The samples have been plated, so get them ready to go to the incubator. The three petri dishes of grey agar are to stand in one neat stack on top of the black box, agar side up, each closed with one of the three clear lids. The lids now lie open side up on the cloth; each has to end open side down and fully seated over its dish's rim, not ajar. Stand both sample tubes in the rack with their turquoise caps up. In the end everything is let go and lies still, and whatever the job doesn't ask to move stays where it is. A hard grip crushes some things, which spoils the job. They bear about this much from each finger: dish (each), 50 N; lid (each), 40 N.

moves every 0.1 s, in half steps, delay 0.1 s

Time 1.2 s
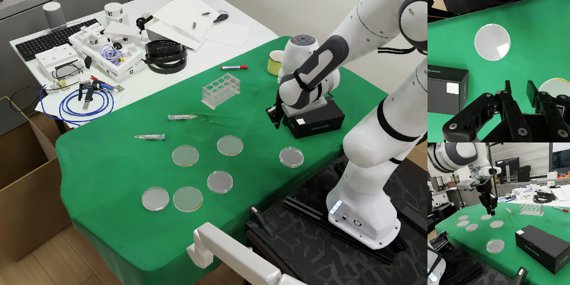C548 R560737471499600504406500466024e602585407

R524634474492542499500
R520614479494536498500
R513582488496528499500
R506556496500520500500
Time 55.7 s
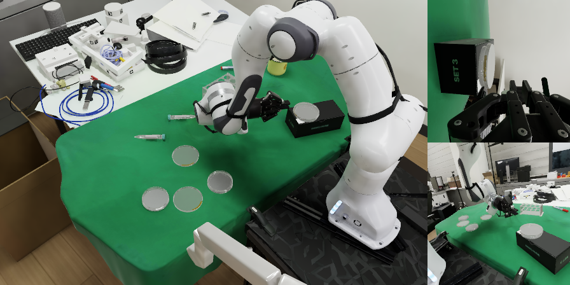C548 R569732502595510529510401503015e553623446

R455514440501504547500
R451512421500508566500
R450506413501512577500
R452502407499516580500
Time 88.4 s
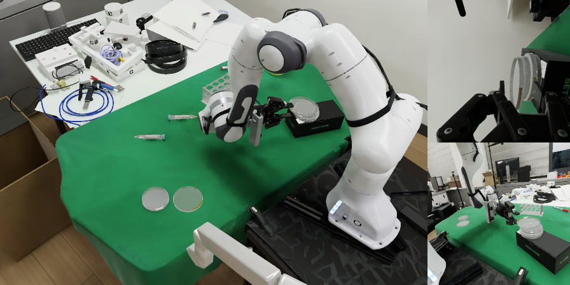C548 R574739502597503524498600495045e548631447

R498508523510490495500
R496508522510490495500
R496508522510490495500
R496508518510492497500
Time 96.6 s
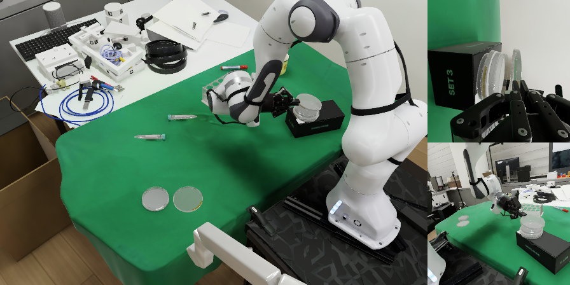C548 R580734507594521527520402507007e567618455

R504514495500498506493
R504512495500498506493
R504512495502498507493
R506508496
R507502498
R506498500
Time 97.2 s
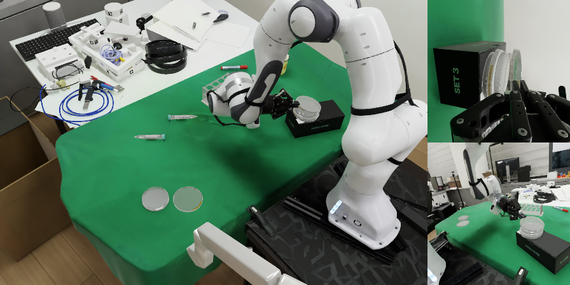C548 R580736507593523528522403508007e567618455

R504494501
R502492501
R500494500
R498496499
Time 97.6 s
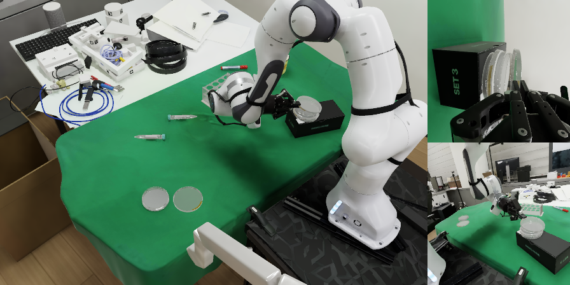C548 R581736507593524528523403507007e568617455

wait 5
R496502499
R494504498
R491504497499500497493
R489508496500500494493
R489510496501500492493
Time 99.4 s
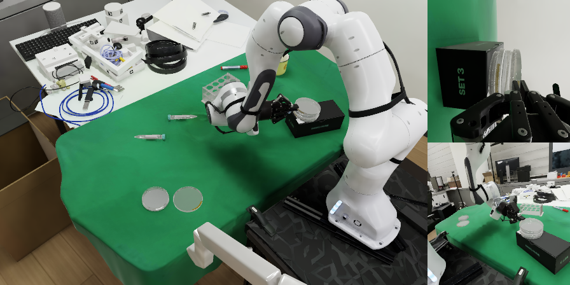C548 R580739506595513530512401504007e562625456

R492504506503502492514
R494502506502502494508
R494502506502502494507
R494502504502502494500
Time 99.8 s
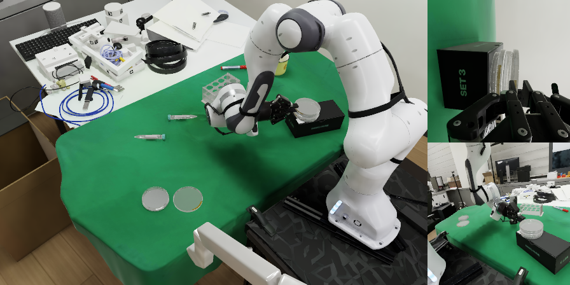C548 R579740506595512530511401504016e561626457

hold
hold
hold
hold
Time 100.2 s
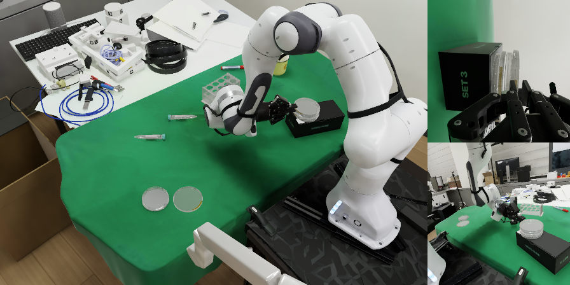C548 R578740507595510529509400503015e560628457

R503496499
R503496499
R503496499
R501496498
R497496497
R493496495
R487496493
R472494488
R457490485
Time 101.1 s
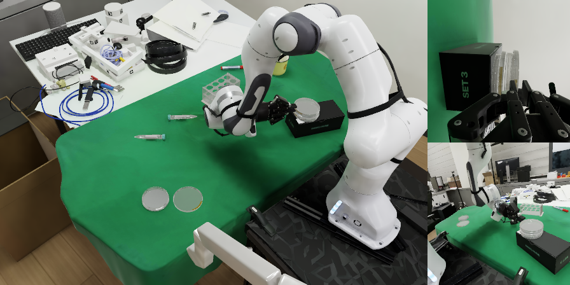C548 R578740507595509530509400503015e559629457

R453462482
R455434478
R466426477496506501500
R475426481493506502500
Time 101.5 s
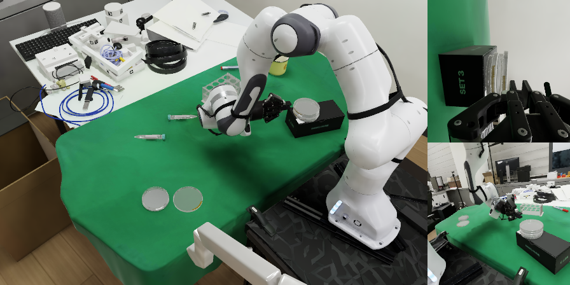C548 R571735506595507532508400500015e557628455

R488448485492506504500
R499472485490504503500
R505488485491504501500
R509496482491504501500
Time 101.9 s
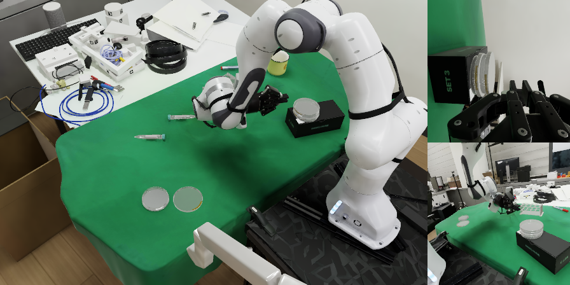C548 R568727506595508531509400499015e558623452

R509498482491504501500
R508498484491504501500
R505498487493502502500
R503496492
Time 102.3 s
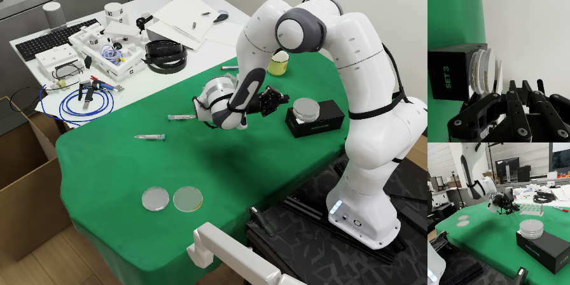C548 R569728505595508530508400501015e558623452

R501498496
hold
R502504501
R502506501
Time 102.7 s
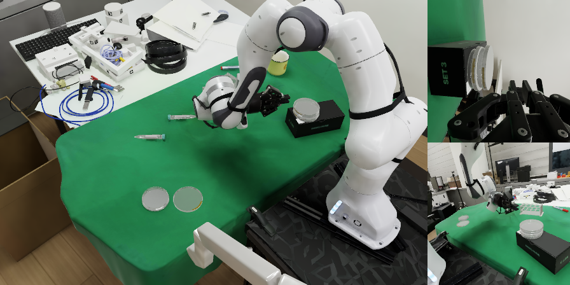C548 R569726504595509529508400503015e559621451

R501508503
R499506502
R497504501
hold
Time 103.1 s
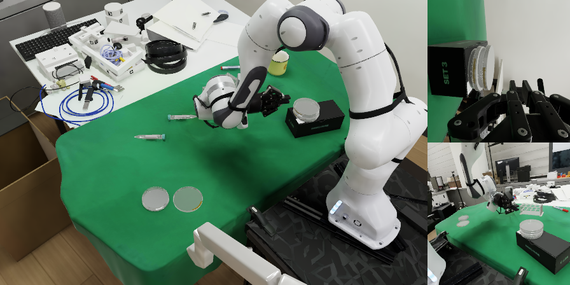C548 R569727504595510529509400503015e559621451

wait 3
R488502492
R476502483501500503500
R459506466503502516500
R442510454505502527500
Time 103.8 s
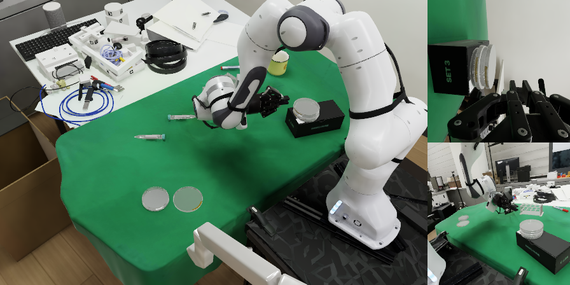C548 R568728502595511529511401504015e559621451

R422512439510506544500
R411512428512508555500
R399514414515512565500
R393516405516514569500
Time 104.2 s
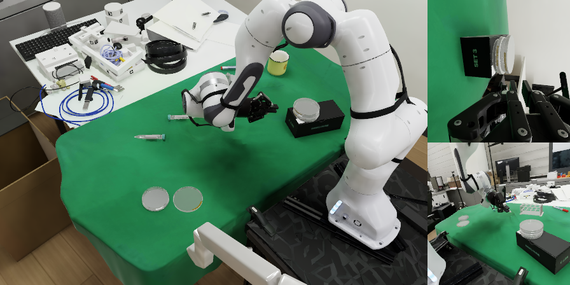C548 R555732493591532527533405502015e560616447

R393520399517520572500
R393524399515522571500
R395526400514526569500
R397528400511530565500
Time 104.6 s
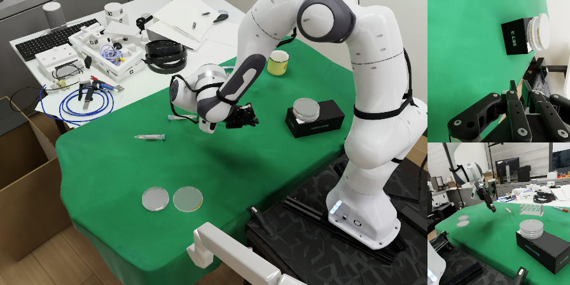C548 R536736478575562523565424493015e564607440

R395530400510532563505
R393532399509534560505
R391532400505536557507
R391532400504538554500
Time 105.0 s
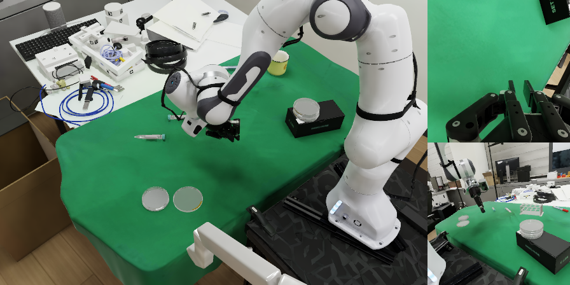C548 R518741462553583516584450480020e567602435

R389532400502540549500
R389532400501540547500
R385534398500540542500
R382538395499540540500
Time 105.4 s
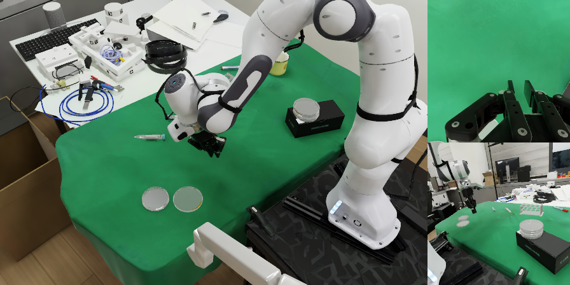C548 R498745446527596509590478462022e566602433

R379544392496540537500
R377548391493542532500
R376552395493542527500
R371554402492542523500
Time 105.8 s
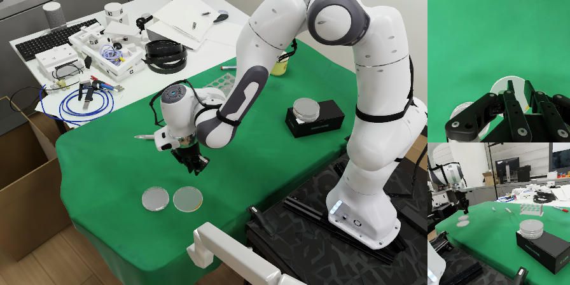C548 R481749429510599504584494446022e561605431

R384552419494536517500
R400550435496532511500
R419546453497526508500
R432542463499522504500
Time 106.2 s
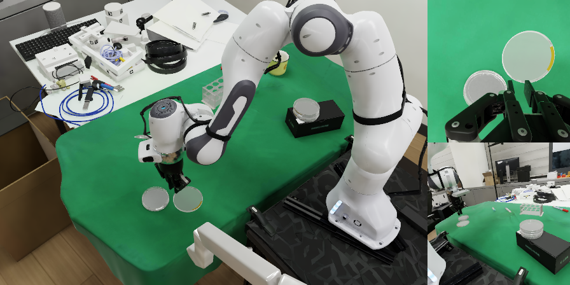C548 R468753417502600501576499435022e554610429

R445536474499518502500
R455534482500514500500
R467528491500510500500
R477526498501508498500
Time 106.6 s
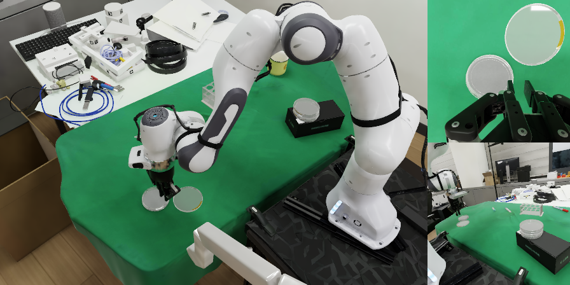C548 R461755412500600499571500429022e549614428

R485522501501506498500
R490520503
R490520503
R493520502
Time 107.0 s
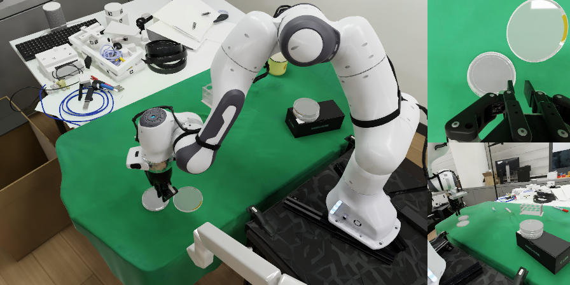C548 R460756412499600499570500429022e548615428

R493518502
R496514501
R496506501
R499500502
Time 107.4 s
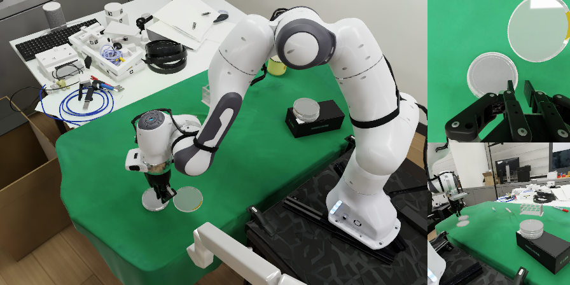C548 R459758412500600499569499428022e547616428

R501496503
R503496503
R506496502
R506496502
R506496502
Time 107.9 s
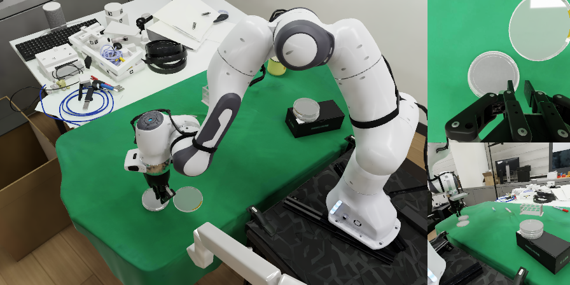C548 R459759412500600499569499427022e546617428

R504496501
R504496501
R502496501
R502496501
R502500501
R502504501
R503514499
R503524497
R503536497
R502544494
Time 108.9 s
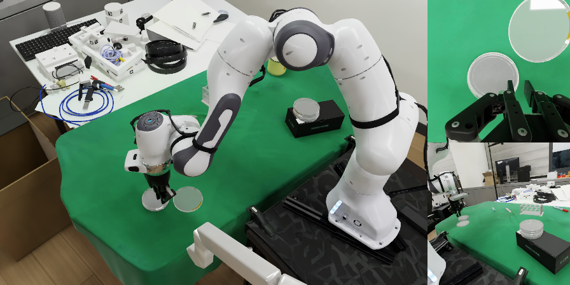C548 R459759413501600500569500428022e546617427

R500546494
R496542494
R489532496
R484524497498500506500
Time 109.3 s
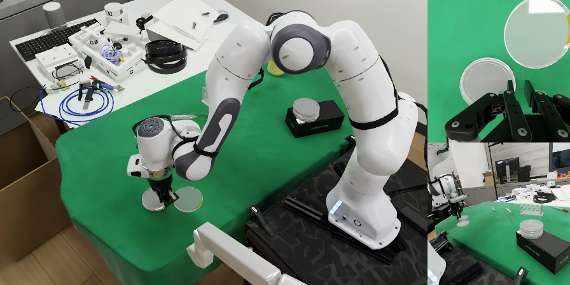C548 R461763412503600501569499428022e545619427

R484518497498500506500
R484516497498500506500
R485516495498500506500
R487516495498500506500
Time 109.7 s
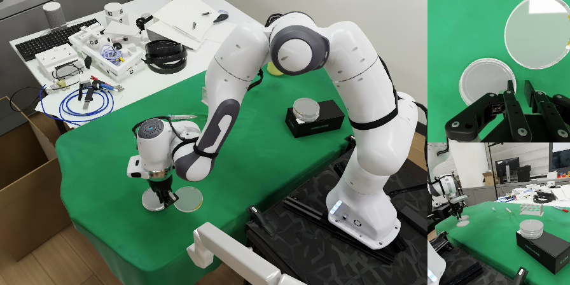C548 R461764412503600501569499428022e544620427

R489514496
R492512497
R494506500
hold
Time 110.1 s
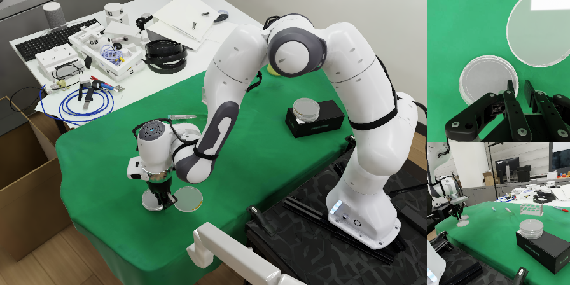C548 R460766412501600500569500428022e543621427

hold
hold
hold
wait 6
R503498499500500500478
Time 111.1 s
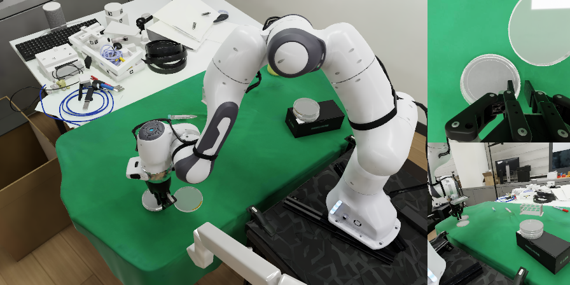C548 R459766412500600500569500428022e543621427

R503498499500500500478
R503498499500500500482
R503498499500500500491
hold
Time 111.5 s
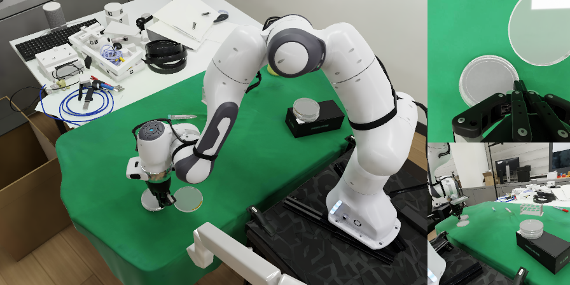C548 R459766412500600500569500428003e543621427

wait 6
R511488506
R518478510
R534464523500508500497
R549454534498512499497
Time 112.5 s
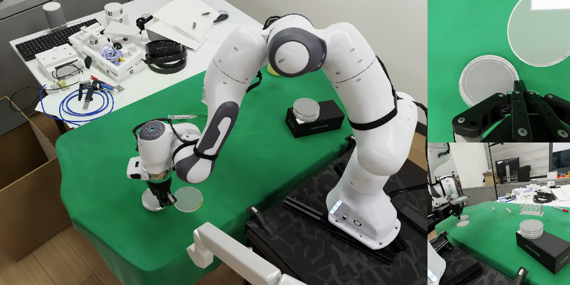C548 R460765412500600501569500428003e544620427

R567448545498518499497
R578444549497522501497
R568454537496520501497
R571454533496520501497
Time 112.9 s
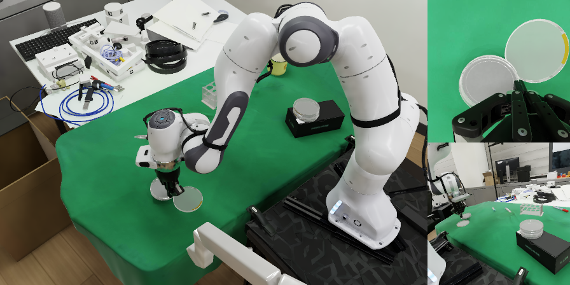C548 R467760419500600502564501423003e550614428

R573456532496522501497
R580454537496524501497
R566462530496520501497
R566460534497520501497
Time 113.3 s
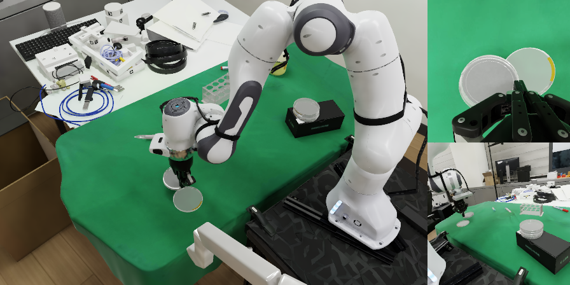C548 R478755427500600501555501416003e558606429

R568460535497520501497
R575458539496522501497
R563464533497518501497
R564464535497518501497
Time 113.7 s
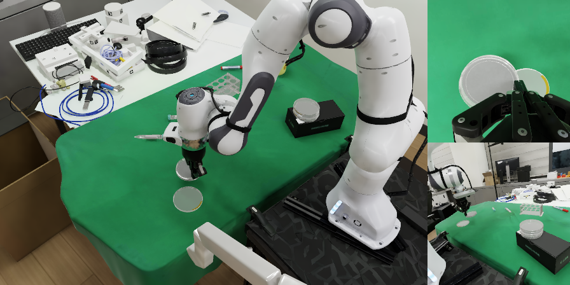C548 R486751432501600501547501412003e564601428

R567464538497518501497
R574462543497520501497
R560466536497514503497
R561466538497514503497
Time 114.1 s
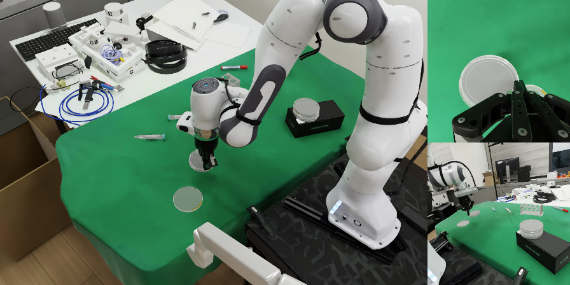C548 R496748438501600501537500407003e571596426

R565466540497514503497
R571464544497516503497
R557470537499512502497
R558470540499514502497
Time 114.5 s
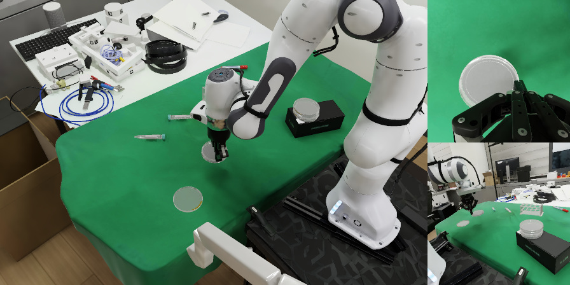C548 R506744445501600500528500404003e578592423

R561468538499514504497
R569468545499516504497
R556472539501512504497
R559472542501512503497
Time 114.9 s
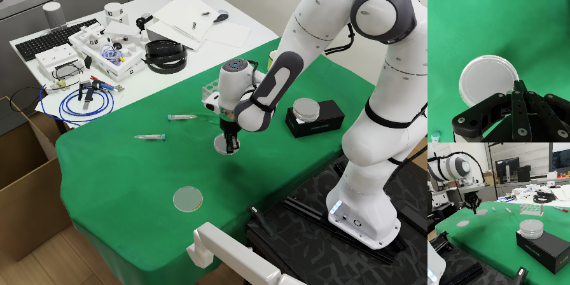C548 R517741452501600500517500401003e584589418

R561470543501514503497
R568470549499516502497
R558474541499512502497
R561474543499512502497
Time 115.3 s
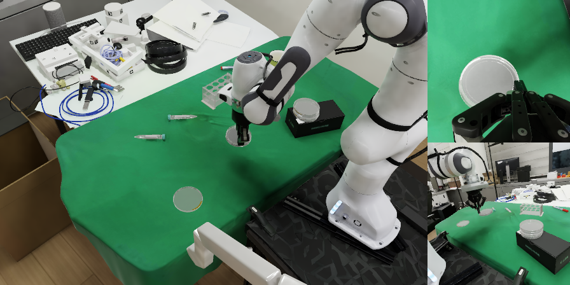C548 R525738458501600501509501400003e588587414

R565474544497514501497
R572472549497516501497
R558476540497512501497
R561476538497512501497
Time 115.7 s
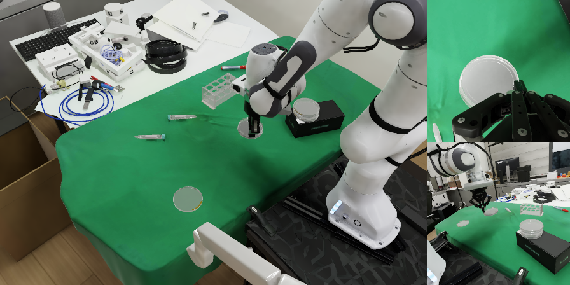C548 R536736466500600502498502400003e593586410

R563476539496514501497
R573474547496516501497
R559478538496512501497
R560478540496512501497
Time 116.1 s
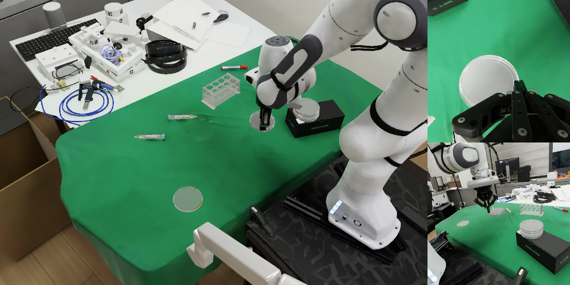C548 R546733473501600502488502401003e596585408

R562480541495514502497
R569480545495516502497
R557482537495512502497
R558484540495512502497
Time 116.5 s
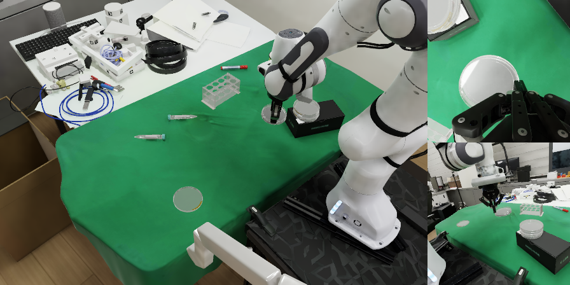C548 R554732479501600502480502402003e598585407

R562486541496512501497
R570486548496514501497
R558486541496510501497
R560490547496510501497
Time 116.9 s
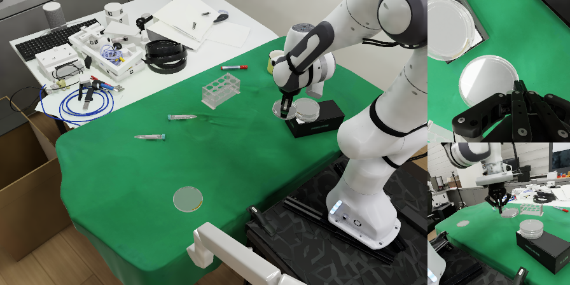C548 R564731484500600501470501405003e600585408

R562492552496512501497
R571494559496514499497
R557496550496508499497
R551508548496508501497
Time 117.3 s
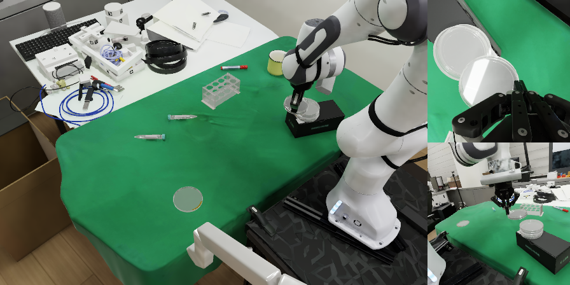C548 R574730491500600502461502408003e601585409

R542516544494506500497
R538520543494506500497
R534522542496504501497
R528520540496502501497
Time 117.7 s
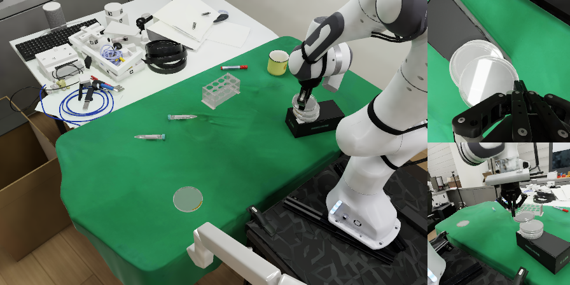C548 R581731494500600501455501411003e602585412

R523518538497502501497
R517514536
R512516532
R507520528
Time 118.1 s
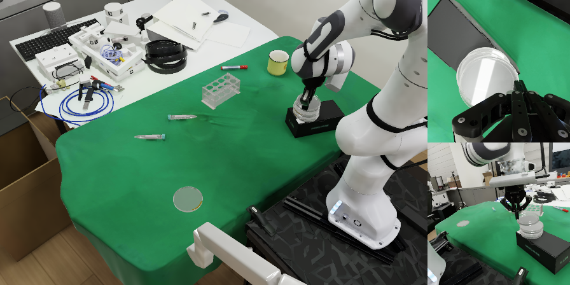C548 R585733497500600500451500413003e602586416

R506522525
R505524523
R505520523
R505514523
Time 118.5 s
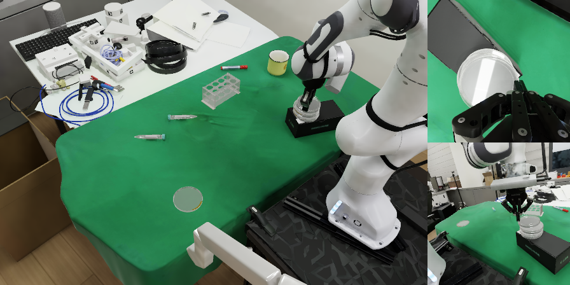C548 R585735497500600500451500413003e602586419

R505510523
R505506523
R505504523
R503504520
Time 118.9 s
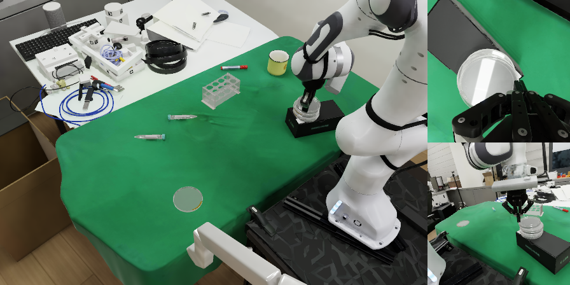C548 R585736498500600500452500412003e602586421

R502506513
R500504506
hold
hold
